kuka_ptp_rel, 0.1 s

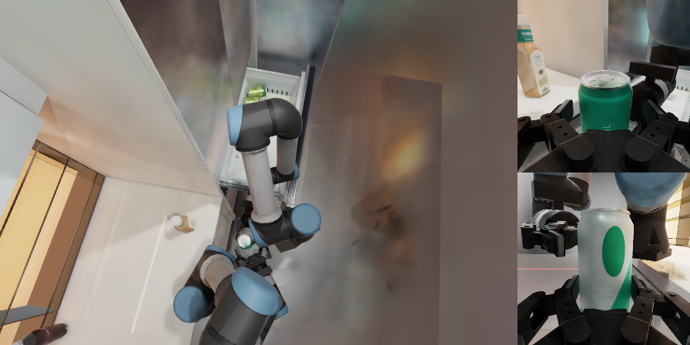R joints -202 -44 146 -99 -65 178, 83 -26 803, -68 73 6, 73 69 0, 60. L joints -334 -68 146 -89 -56 -174, 65 -21 851, 97 -15 -17, -16 -99 1, 85. Camera -15 -25 2083, 24 -17 -96, -58 -81 0

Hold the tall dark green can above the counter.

R: GRIP(20.3)
L: PTP_REL {A1 -0.35, A2 0.01, A3 -0.10, A4 0.20, A5 -0.22, A6 -0.22}
L: GRIP(45.0)
